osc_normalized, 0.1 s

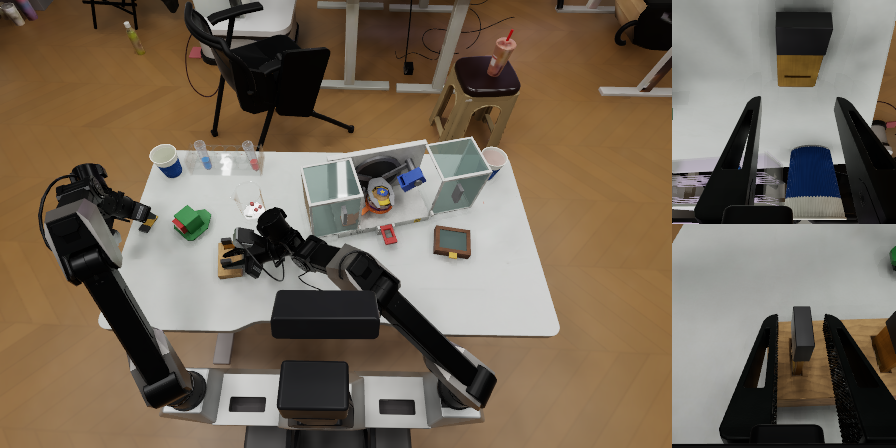R 290 245 62, -11 94 -32, 99 11 0, 26. L 445 509 37, 34 -11 -93, 30 95 -1, 43. Camera -93 -26 896, 51 -1 -86, 0 -100 1

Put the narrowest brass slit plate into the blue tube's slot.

[0.006, -0.047, 0.015, 0.000, 0.000, 0.000, 0.44, 0.014, -0.005, -0.033, 0.002, -0.004, 0.000, 0.08]
